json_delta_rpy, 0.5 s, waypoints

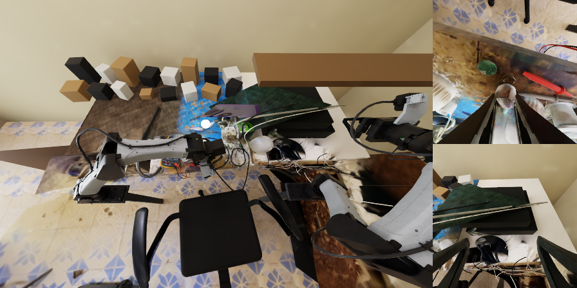R 189 -533 316, 84 1 -54, 1 -100 0, 98. L 172 18 27, 27 -3 -96, -34 93 -12, 29. Camera -68 -34 657, 45 -2 -89, -1 -100 1

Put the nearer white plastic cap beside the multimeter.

{"right": {"position": {"x": 0.0, "y": 0.0, "z": 0.2}}, "left": {"position": {"x": 0.3, "y": -0.2, "z": -2.3}, "rotation": {"roll": 0.0, "pitch": 0.0, "yaw": -0.5}, "grip": 0.00}}
